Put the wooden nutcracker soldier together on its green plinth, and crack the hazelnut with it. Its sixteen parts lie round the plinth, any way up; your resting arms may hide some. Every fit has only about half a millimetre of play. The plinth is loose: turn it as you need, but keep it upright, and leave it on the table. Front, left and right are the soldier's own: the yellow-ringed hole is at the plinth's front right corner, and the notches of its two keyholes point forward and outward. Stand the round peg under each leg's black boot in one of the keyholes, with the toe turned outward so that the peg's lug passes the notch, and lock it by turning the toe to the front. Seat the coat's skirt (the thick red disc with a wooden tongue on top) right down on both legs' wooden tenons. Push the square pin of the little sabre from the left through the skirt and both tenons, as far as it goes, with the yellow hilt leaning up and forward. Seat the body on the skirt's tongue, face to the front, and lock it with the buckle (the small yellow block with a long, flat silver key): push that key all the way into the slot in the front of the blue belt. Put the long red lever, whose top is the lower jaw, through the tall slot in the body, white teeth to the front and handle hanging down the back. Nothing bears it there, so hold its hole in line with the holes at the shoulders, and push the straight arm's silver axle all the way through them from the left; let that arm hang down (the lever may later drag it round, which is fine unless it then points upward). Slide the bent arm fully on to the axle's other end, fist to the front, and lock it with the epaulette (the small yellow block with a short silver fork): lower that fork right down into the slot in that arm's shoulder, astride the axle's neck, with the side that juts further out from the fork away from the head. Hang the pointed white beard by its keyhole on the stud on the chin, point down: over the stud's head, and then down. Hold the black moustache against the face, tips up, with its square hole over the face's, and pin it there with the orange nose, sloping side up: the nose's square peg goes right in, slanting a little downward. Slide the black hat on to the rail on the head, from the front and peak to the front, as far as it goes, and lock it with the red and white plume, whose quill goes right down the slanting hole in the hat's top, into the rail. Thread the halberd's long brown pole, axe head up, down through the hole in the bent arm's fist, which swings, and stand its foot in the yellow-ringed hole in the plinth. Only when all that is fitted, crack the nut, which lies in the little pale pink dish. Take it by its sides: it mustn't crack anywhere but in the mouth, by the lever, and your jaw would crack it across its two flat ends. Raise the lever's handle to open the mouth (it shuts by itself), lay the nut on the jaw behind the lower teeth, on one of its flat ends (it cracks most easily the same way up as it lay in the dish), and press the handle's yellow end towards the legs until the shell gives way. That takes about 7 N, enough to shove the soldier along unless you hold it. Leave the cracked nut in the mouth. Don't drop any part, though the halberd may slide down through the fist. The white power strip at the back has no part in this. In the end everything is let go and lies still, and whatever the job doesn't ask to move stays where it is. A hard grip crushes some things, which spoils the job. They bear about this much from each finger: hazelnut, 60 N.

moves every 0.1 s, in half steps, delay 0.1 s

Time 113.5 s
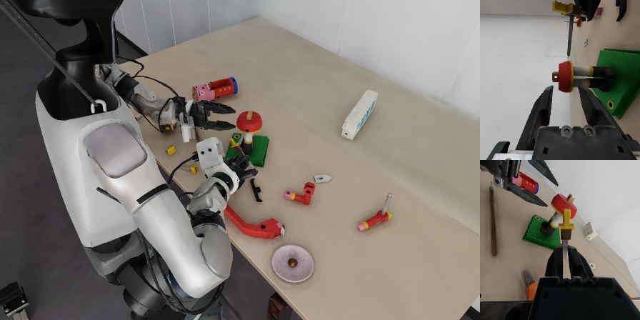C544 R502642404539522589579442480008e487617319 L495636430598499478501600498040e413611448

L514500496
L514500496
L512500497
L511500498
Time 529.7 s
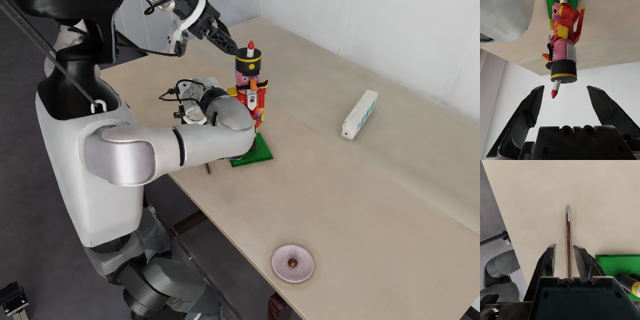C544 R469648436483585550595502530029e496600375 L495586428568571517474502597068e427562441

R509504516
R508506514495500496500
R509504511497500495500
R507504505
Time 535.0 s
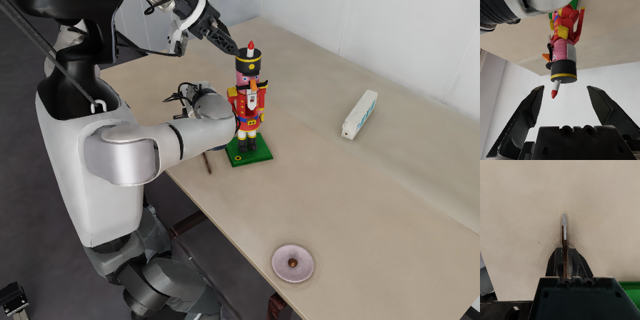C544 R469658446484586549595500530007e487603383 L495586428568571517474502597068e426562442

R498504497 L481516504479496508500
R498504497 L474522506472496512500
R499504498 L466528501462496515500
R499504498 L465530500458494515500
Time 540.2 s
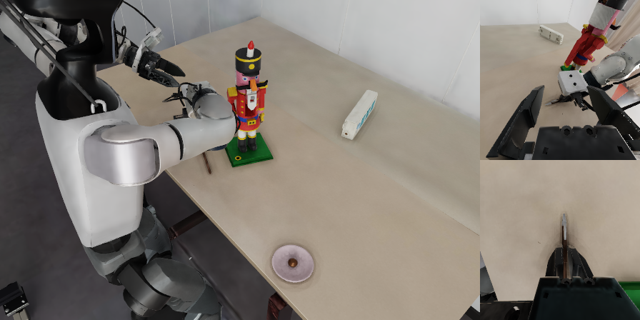C544 R469658446484586549595500530007e487603383 L461622450590542490498480402068e387579435

R499504498 L495510496492492502500
R499504498 L497506495494496501500
R499504498 L499502494
R498504497 L499500494
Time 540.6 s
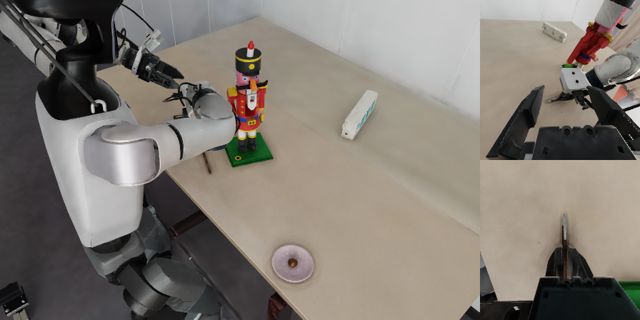C544 R469658446484586549595500530007e487603383 L460623450590543492502478403068e387578435

R498504497 L499500494
R498504497 L500500496
R499504498
R499504498
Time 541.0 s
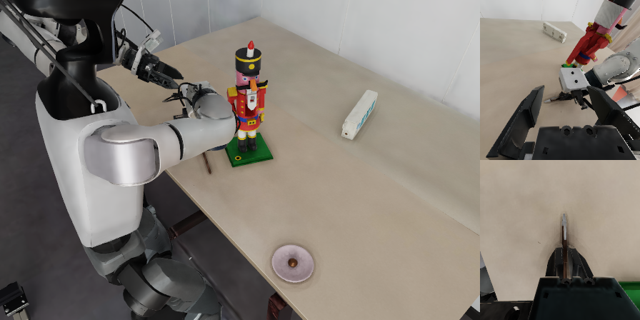C544 R469658446484586549595500530007e487603383 L460623450590543492502477403068e387578435

R499504498
R498504497
R498504497
R498504497
R499496498
R498488497
R498474497
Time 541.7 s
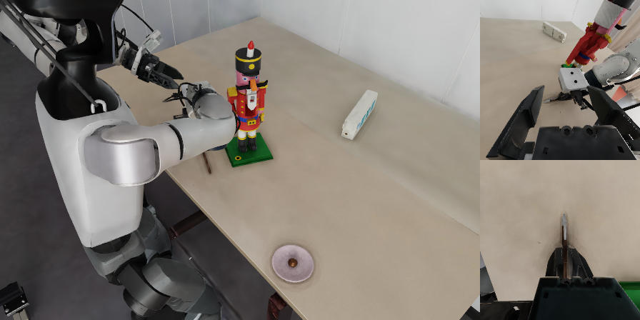C544 R469658445485586549595500530007e488603383 L460623450590543492502476403068e387578435

R497476499
R497480506
R497486506
R499488505
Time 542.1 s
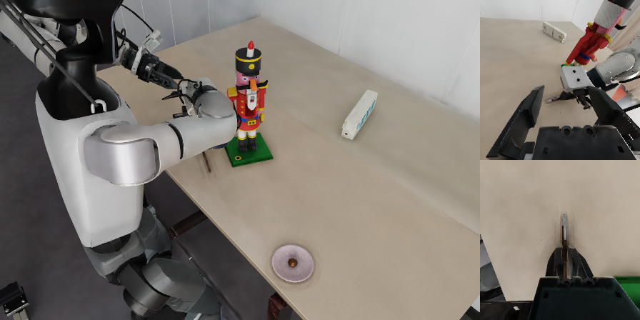C544 R469656444484587547595501530007e488602383 L460623450590543492502476403068e387578435

R499488505
R499488505
R499490505
R500494504
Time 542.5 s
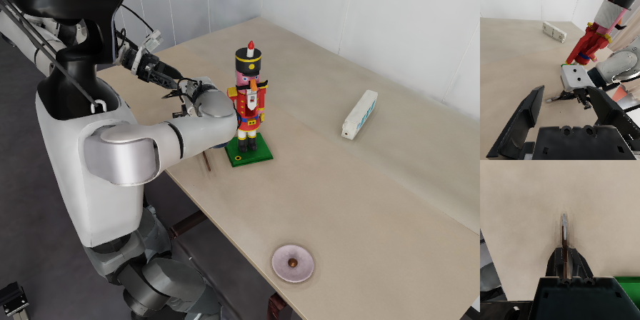C544 R468655445484586548595501530007e488601383 L460623450590543492502476403068e387578435

hold
hold
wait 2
L494498506
L490494511
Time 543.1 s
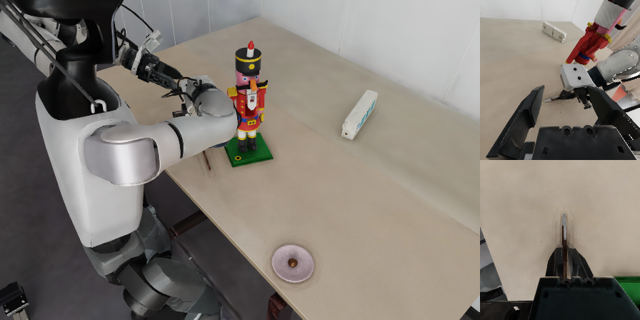C544 R469655445484586548595500530007e488601383 L460623450590543492502476403068e387578434

L481488523
L475484533
R500492496505500501494 L469480539
R499486491510500501493 L469478539
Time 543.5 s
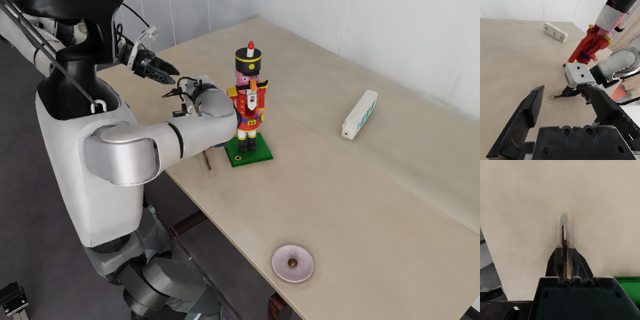C544 R469654445485586549595500530007e489601382 L457622453590543491502476403068e386578433

R493470483520498507494 L477480532
R486458476529498511494 L483484526
R484442472539496515494 L490492511504504502500
R477432472544494516493 L493498500506508506500
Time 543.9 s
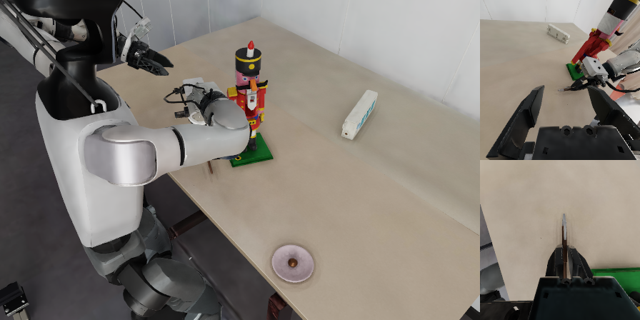C544 R470649441482577561596500528007e496604373 L452619459590543491502476403068e386578433

R482428473549494516493 L494506482509516516500
R489426477552496514494 L490512476512522521500
R491426477552496514494 L490516467514528529500
R491424477551494512494 L489518465517530529500
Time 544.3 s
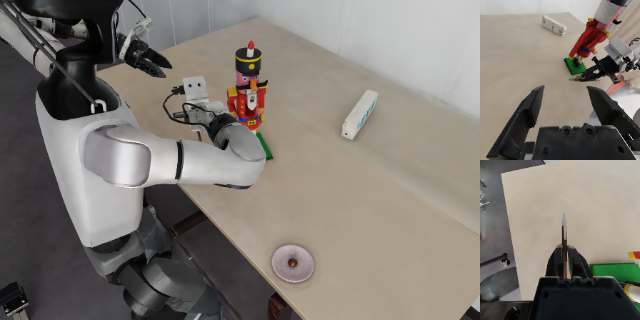C544 R470638436476556580596501528007e501607359 L451620455583553484493481402068e386577433

R493426476551494512493 L491518464520534530500
R494426478551496512493 L493518465519536528500
R497428479549496513493 L494518466521536527462
R500426477549496513493 L494518466521536525462
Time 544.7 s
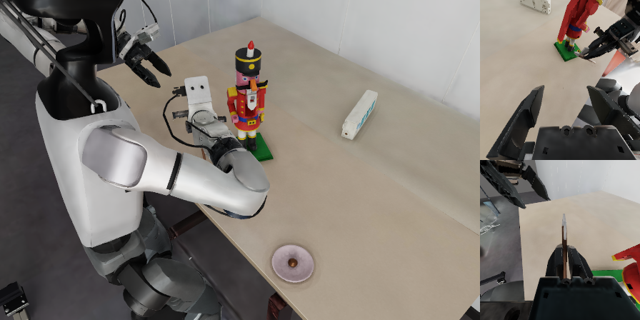C544 R471629432473533590596501529007e501611349 L450622450571566476478488403062e387577434

R503428477551496512494e479534452 L497516467523538524475
R504430475551496512494e476538459 L497516467522540522494
R507430477551498512494 L498514469523540516500
R514432476550498510494 L499514470524540514500
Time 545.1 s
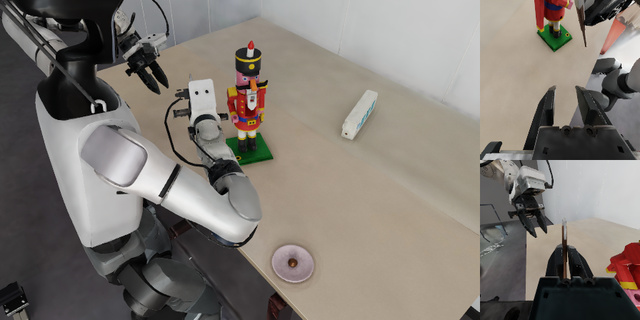C544 R473616428470499595595501530007e498617340 L449625443553579470455496411031e389577436

R515438475548498511494 L502514471525542511500
R515440475549498513494 L503512470525542506500
R516440477548500514494 L504510472524542502500
R519442477546500512494 L508510470525542499500
